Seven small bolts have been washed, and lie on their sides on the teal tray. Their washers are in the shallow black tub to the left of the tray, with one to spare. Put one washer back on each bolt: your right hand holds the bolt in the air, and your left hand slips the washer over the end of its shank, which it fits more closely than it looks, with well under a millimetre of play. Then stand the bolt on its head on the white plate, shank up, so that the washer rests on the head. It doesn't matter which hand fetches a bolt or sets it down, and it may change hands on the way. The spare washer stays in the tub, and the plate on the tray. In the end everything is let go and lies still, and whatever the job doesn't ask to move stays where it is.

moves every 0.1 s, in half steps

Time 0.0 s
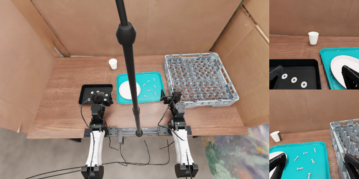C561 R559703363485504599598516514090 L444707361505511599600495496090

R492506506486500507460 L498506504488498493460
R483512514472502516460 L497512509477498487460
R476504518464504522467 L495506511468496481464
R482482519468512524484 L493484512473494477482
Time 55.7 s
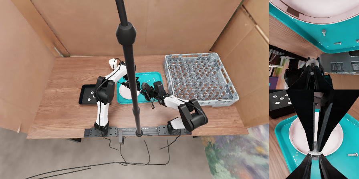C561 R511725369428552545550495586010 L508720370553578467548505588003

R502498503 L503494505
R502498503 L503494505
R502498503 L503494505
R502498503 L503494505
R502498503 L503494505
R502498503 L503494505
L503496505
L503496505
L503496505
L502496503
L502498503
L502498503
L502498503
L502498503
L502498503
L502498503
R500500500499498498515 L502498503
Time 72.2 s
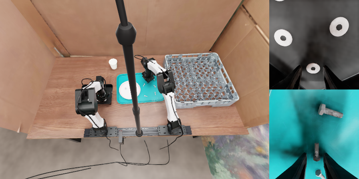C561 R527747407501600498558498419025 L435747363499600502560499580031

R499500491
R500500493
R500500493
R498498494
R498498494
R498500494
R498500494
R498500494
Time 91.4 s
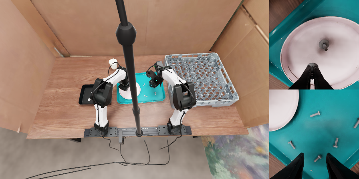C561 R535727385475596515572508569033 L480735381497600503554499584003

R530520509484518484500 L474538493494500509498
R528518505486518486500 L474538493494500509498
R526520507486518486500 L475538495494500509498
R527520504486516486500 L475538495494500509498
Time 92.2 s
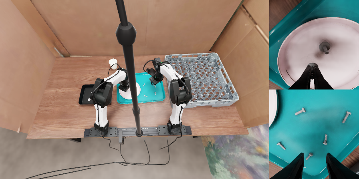C561 R539728390487599510578504563033 L480737381497600504554498584003

R516514492491510494500 L476536492491500508498
R513514491492510496500 L476536492491500508498
R513516491492510496500 L476536492491500508498
R512516489492508496500 L479528495493502507498
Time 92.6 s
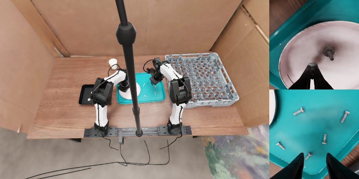C561 R539728390488599510578503562033 L478740380495600501553501585003

R512516489493508497500 L489516498496502505498
R512516489493508497500 L496504501
R513516487491508497500 L497502499
R513516487491508497500
R511516488493508497500
R512516489493508497500
R513516487491508497500
R513516487491508497500
R511516488493508497500
R512516489493508497500
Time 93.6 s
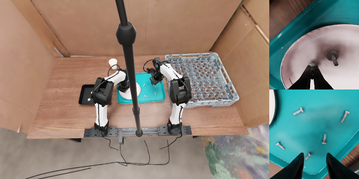C561 R539728390488599509578503562033 L477741380494600500554503584003

R513516487491508497500
R513516487491508497500
R511516488493508497500
R511516488493508497500
R513516487491508497500
R512516485491508497500
R511516488493508497500
R511516488493508497500
R513516487491508497500
R512516485491508497500
R511516488493508497500
R511516488493508497500
R513516487491508497500
R512516485491508497500
R511516488493508497500 L500500500500500500520
R511516488493508497500 L500498500500500500520
R526522499483516485500 L500480500500500500513
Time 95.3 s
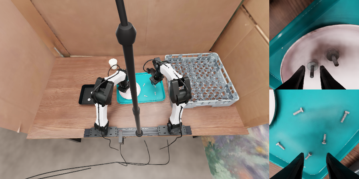C561 R540728390489599508578504562033 L477741380494600500554503584021

R539526512475522473500 L501460502
R534532515480520475500 L493432504502500499510
R529536507490516482500 L492408517508500497510
R522530493493512490500 L466416521510502493505
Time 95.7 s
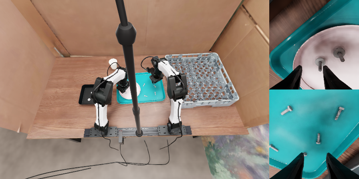C561 R542731393498600502582501558033 L474736378491599494554510584031

R518526488494510494500 L444426521513504491500
R515528487494508494500 L445442515512504492500
R516532484492508496500 L440458504507508493500
R517538482491508494500 L433474494503510493500
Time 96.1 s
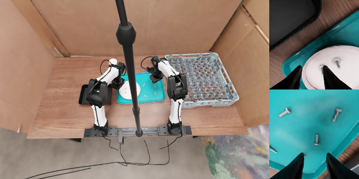C561 R542731395498600504582499557033 L463731380493600497554506584031

R517540479489508495500 L438478494503508493500
R518544476488508493500 L437476496504510492500
R518546473487508495500 L437476496506510491500
R518546473487508495500 L442476500506510491500
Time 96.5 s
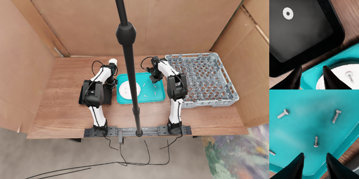C561 R542732395498600504582499557033 L450732379494600494554508583031

R518546473487508495500 L438476501508510490500
R518546473489508495500 L438478501508512490500
R518544473489508495500 L442476500508510490500
R517544472487506495500 L442486503509512492500
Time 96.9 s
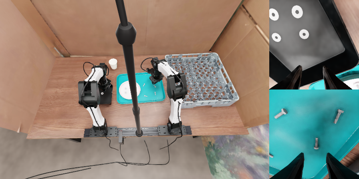C561 R542734395498600504582499557033 L438732378496600494556508583031

R518542473488506496500 L442496503509512492500
R517542474489506495500 L451498502507510493500
R517542472487508495500 L468512502506510494500
R517542472487506495500 L488524503506510494500
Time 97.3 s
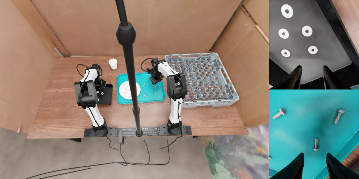C561 R542736395498600504582499557033 L428735379497600497558505581031

R517542472488506496500 L496534501503508493500
R517540472489506495500 L499532498500504493500
R517538472489506495500 L502528499498502494500
R515536473489506495500 L507522500
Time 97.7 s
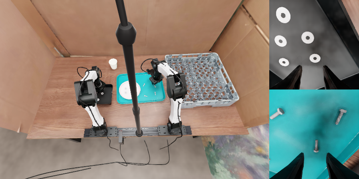C561 R543737395498600504582499557033 L427740378497600496560505580031

R515536473489506495500 L508518502
R517536472487506495500 L508516502
R517536472487506495500 L508516502
R517536472487506495500 L508516502
